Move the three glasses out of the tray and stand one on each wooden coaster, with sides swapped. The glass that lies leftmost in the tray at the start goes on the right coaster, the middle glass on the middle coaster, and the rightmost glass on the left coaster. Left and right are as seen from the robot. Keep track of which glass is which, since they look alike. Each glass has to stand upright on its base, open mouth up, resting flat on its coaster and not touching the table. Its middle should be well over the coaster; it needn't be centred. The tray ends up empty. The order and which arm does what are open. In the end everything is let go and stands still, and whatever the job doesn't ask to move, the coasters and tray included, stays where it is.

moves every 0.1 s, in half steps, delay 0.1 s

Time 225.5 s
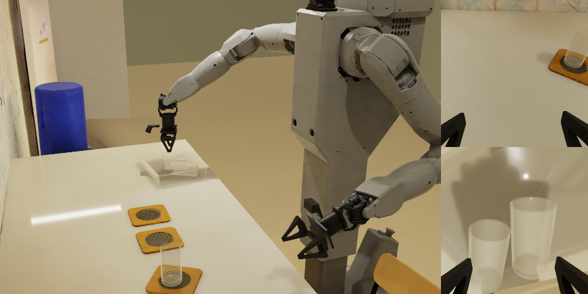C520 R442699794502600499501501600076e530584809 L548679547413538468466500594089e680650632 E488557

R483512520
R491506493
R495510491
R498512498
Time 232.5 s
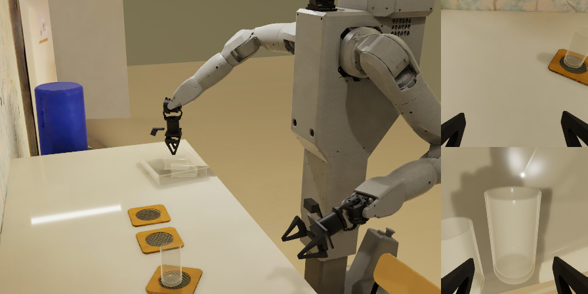C520 R447703796502600500505500600072e532585810 L548679547413538468466500594089e680650632 E488557

R502516500
R506532499
R509546497
R509550495
R503544496
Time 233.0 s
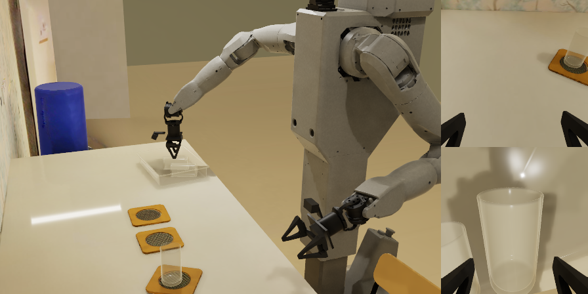C520 R447710796501600500505500600072e530587808 L548679547413538468466500594089e680650632 E488557

R503540496
R502532498
R502526500
R500518500
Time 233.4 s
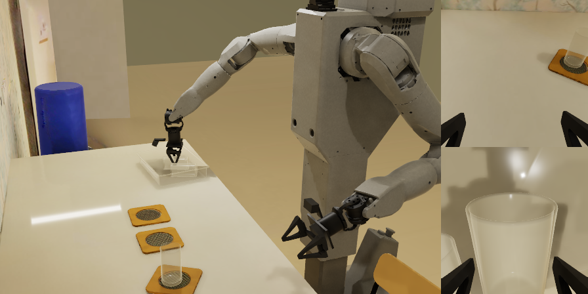C520 R448717796502600499505500600072e528591806 L548679547413538468466500594089e680650632 E488557

R500512500
R500508500
R502508500
R502508500
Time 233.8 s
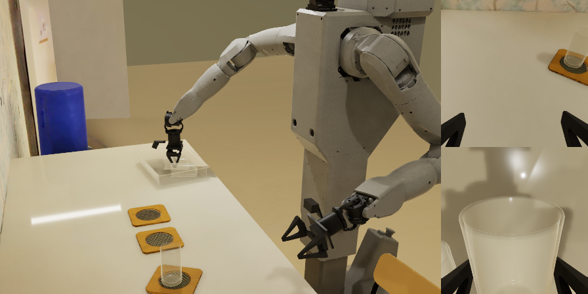C520 R447719796502600499505500600072e528593805 L548679547413538468466500594089e680650632 E488557

R502506500
R500504500502498500478
R500502498502498500478
R500500498500500500489
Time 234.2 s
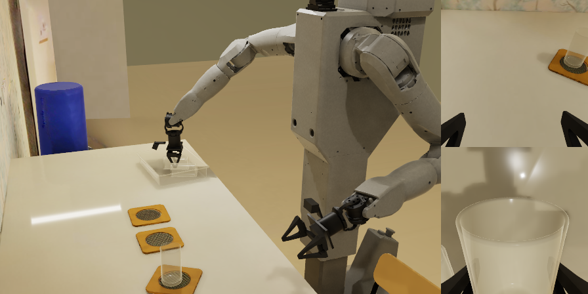C520 R448720796502600500504500600062e528593805 L548679547413538468466500594089e680650632 E488557

R500500498500500500489
R500500498500500500489
R500470498
R500440498
R497410493499498510490
R486390498499498522490
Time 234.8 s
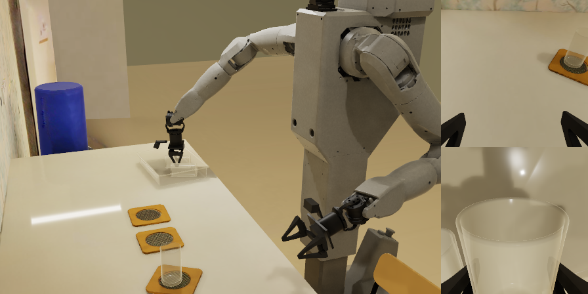C520 R450713794501600501502499600062e531588808 L548679547413538468466500594089e680650632 E488557

R489390490499498530490
R497400481501496535490
R502442484499498520490
R501474496
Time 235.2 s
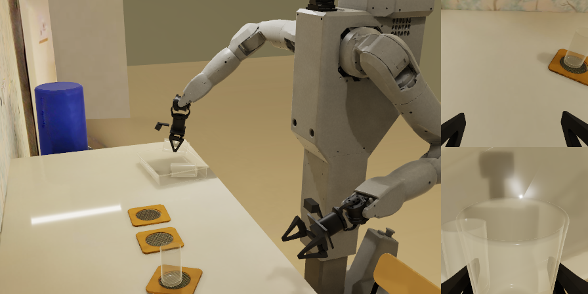C520 R449696791481598500500500600062e539577815 L548679547413538468466500594089e680650632 E488557

R493492503
R494494499
R494492501
R494492501
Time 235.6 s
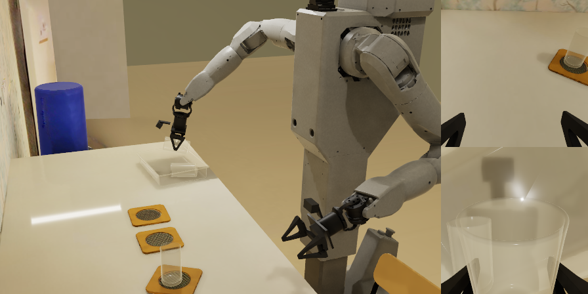C520 R449696791481598500500500600062e541576816 L548679547413538468466500594089e680650632 E488557

R494494501
R496496499
hold
hold
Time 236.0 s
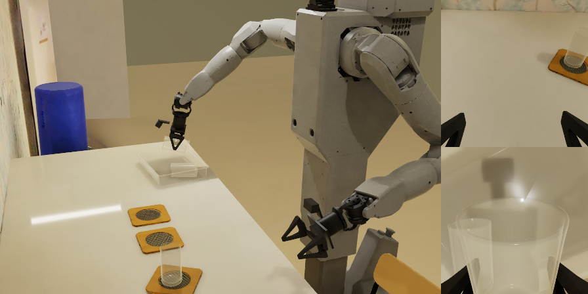C520 R448695791481598500500500600062e541576816 L548679547413538468466500594089e680650632 E488557

hold
R501490478
R500480458
R498474433497496506490
R497474423495494507490
R501478427495494509490
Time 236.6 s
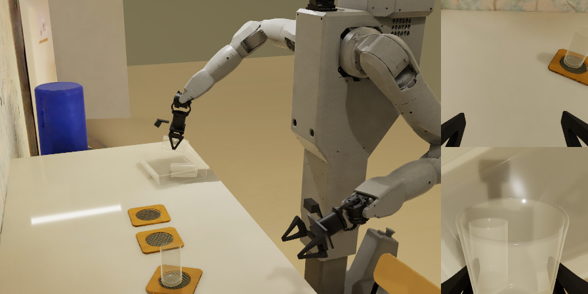C520 R448691780479598499499500600062e541576816 L548679547413538468466500594089e680650632 E488557

R500480431494494513490
R500482433496494516490
R502486434496492516490
R500488431493490517490
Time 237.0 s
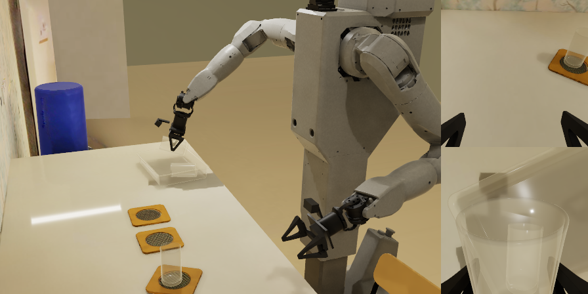C520 R447688767469595495495504600062e540575816 L548679547413538468466500594089e680650632 E488557

R501492427493490519490
R505498426493490519490
R507504424493490517490
R508506422491490517490
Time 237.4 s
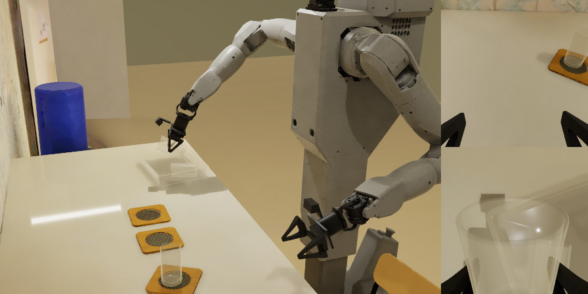C520 R445685753456589489488507599062e540576816 L548679547413538468466500594089e680650632 E488557

R508506422491490517490
R507508424493490517490
R507508424493490517490
R506506420493490517490
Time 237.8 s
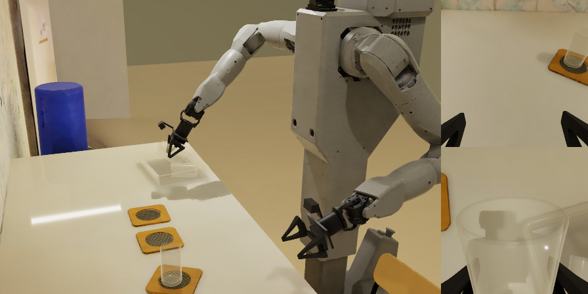C520 R446687739446582481481510598062e537580813 L548679547413538468466500594089e680650632 E488557

R506504420493490517490
R506504420491490519490
R508506422491490519490e490540484
R507506424493490517490e491544482
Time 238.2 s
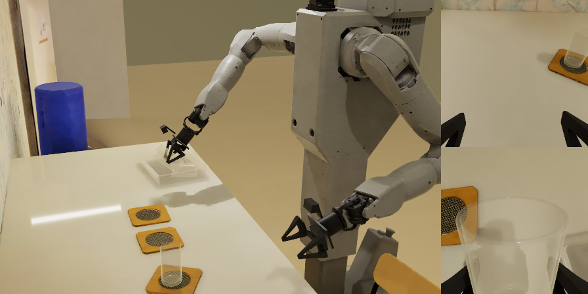C520 R445687725437573474474512596062e533586810 L548679547413538468466500594089e680650632 E488557

R510510419493488519490e489548478
R517518416493488519490
R520518410492488515490
R510508419491490517490
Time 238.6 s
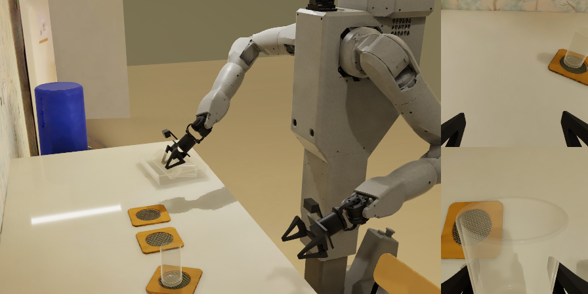C520 R446689710430563466465511593062e530594806 L548679547413538468466500594089e680650632 E488557

R499498423491492521490
R501502427491492519490
R505506426493490517490
R508506422493490517490
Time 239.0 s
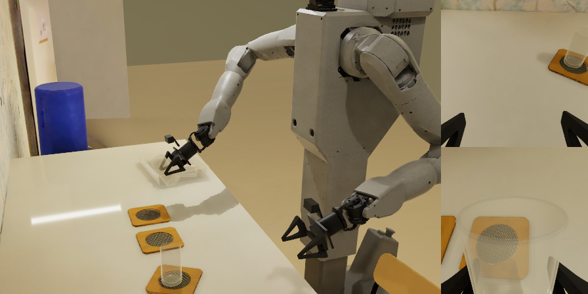C520 R444688696424551459458510590062e527602800 L548679547413538468466500594089e680650632 E488557

R508504420491490517490
R506504420491490519490e494554461
R503502424491490519490e496556459
R509508425491492517490
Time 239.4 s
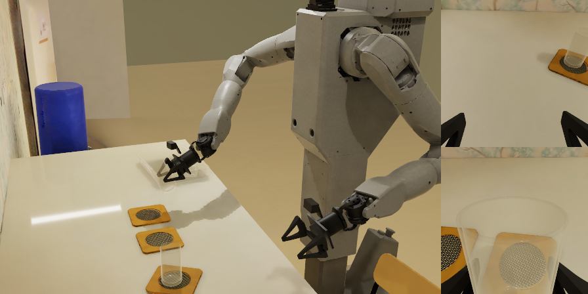C520 R443686681421537452451509587062e524611793 L548679547413538468466500594089e680650632 E488557

R513512425493492517490
R508504422491490519490
R506502420491490519490
R504498422491490519490
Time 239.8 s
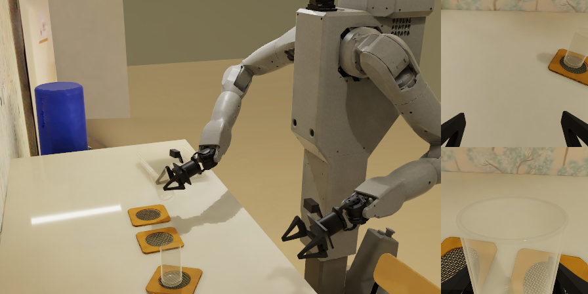C520 R444689667420525445445506583062e522620784 L548679547413538468466500594089e680650632 E488557

R506502420491490519490
R506502420491490517490e502550444
R506502420491490517490e505552442
R507508426492492515490
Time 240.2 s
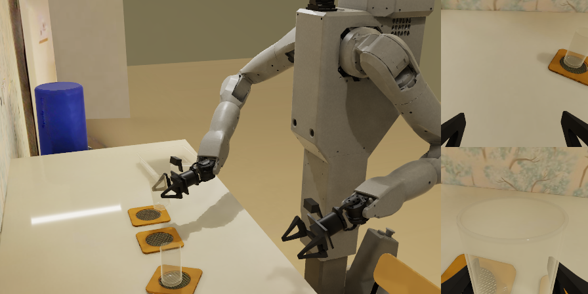C520 R443688653421511440440502580062e521629773 L548679547413538468466500594089e680650632 E488557

R512514431494494511490
R511512443497496508490
R507508455497496506490
R504504460495496505490
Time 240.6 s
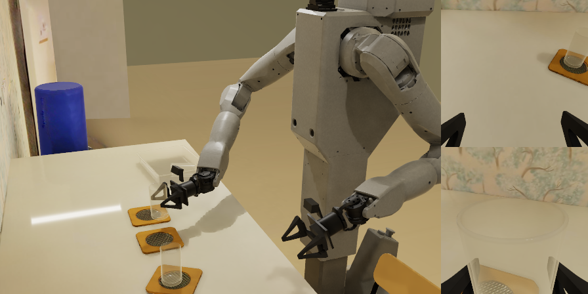C520 R445693642422506437437500578062e521635764 L548679547413538468466500594089e680650632 E488557

R501504464497498506490
R503510466
R507514465498496502490
R507518469
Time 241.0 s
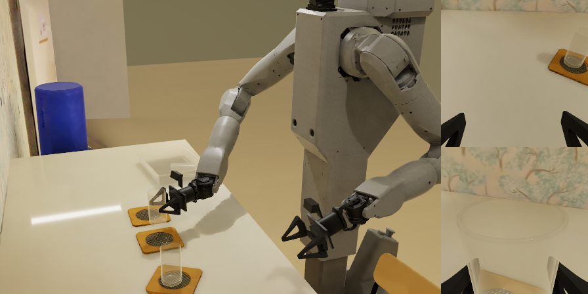C520 R444695637422504437437499578062e521638758 L548679547413538468466500594089e680650632 E488557

R506522473e512522472
R505524479e516524472
R508530485
R512536486
